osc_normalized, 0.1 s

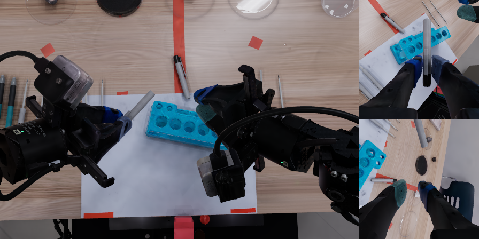R 247 -23 189, 46 70 -54, 60 20 77, 14. L 226 75 187, 30 -70 -64, -63 -65 42, 10. Camera 157 8 698, 13 -1 -99, -3 -100 0

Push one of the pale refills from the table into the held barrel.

[0.004, -0.028, -0.033, 0.033, 0.049, -0.098, 0.71, 0.000, 0.000, 0.000, 0.000, 0.000, 0.000, 1.00]
